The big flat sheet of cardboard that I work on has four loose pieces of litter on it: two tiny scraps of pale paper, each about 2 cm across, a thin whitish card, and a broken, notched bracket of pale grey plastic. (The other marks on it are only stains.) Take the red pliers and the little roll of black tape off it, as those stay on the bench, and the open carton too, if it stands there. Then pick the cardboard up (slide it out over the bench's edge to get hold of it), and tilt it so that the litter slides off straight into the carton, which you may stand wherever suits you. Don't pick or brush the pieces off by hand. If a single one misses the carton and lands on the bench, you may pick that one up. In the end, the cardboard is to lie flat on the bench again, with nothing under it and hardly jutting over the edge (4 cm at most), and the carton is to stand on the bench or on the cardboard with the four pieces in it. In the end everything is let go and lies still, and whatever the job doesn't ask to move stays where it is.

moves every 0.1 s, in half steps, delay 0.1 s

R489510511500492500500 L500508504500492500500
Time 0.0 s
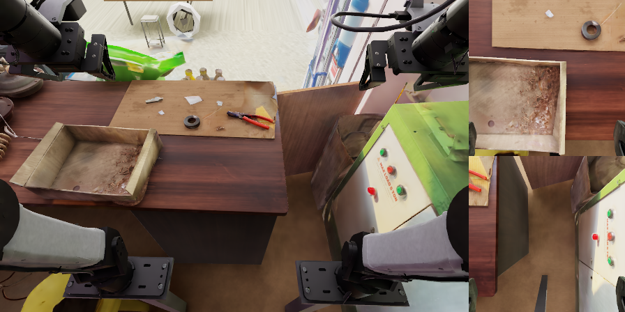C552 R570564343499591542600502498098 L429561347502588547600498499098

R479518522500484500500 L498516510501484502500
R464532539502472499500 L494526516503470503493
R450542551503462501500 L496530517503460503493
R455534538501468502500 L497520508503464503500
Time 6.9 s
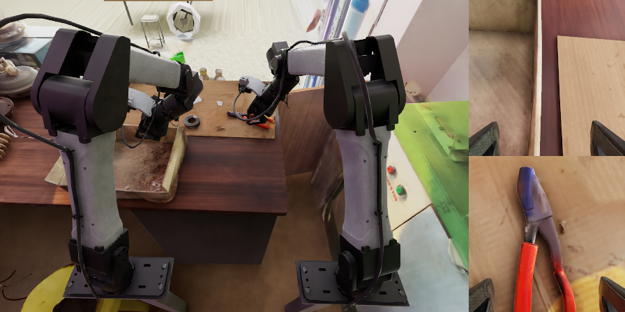C552 R513629395456588520542500591074 L428620373422561515506482598065

R510528487494504496500 L496514486
R510526487494504496500 L496514486
R509522490494504496500 L497512488
R507512495 L498508494
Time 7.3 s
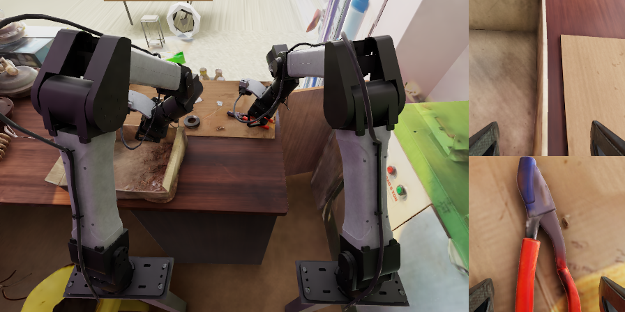C552 R514631394458589519543502590074 L428621371422561514506484599065

R503506497 L498504496
R501504497
hold
hold
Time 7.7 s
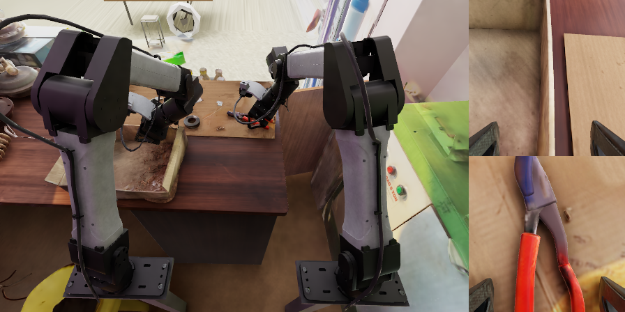C552 R514632394458589518544502590074 L428622371422561514506485599065

hold
L500500500496500495495
L501502502492500490495
L503504503484500483487
L502502504478502474489
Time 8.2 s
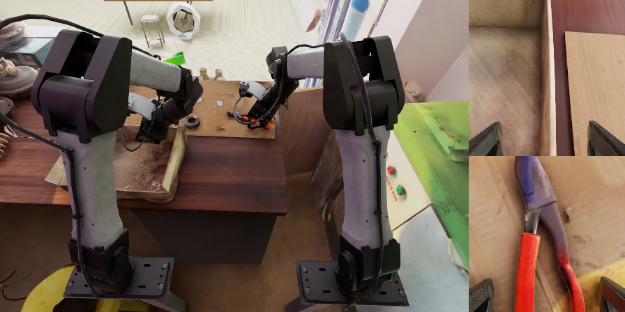C552 R514632394458589518544502590074 L428622370423563512506488599056

L504502509476502469483
L502502510474502465488
L505502511482502473495
L507502510490502482500
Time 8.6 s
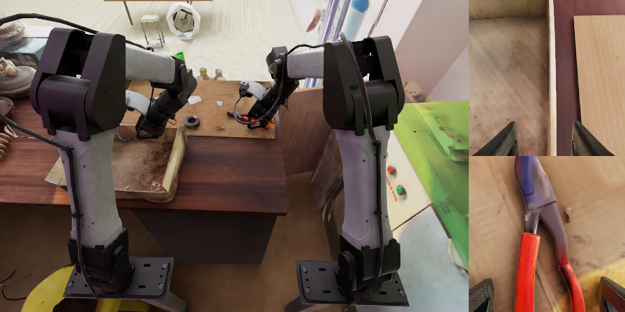C552 R514632394458589518544502590074 L428623370432573504505499600039

L506500508493502490500
L504496509497502493500
L502494510500502494500
L500492511
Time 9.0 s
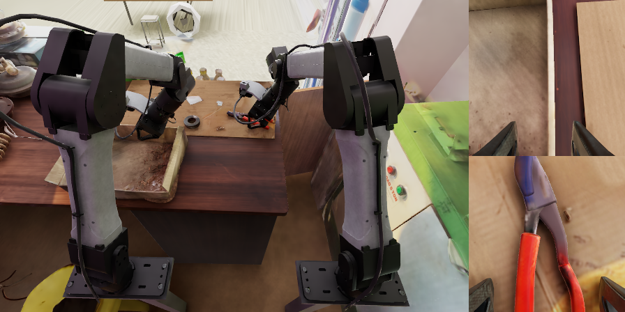C552 R514632394458589518544502590074 L429624370435576503506502600039

L497492508
L498494505
L499496503
L501496502
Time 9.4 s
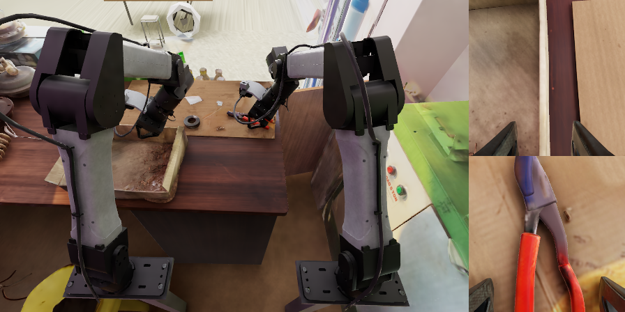C552 R514632394458589518544502590074 L429623371436576503507501600039

hold
hold
hold
R500500500500500500460 L498498501500498500460
R500500500500500500460 L498498501500498500460
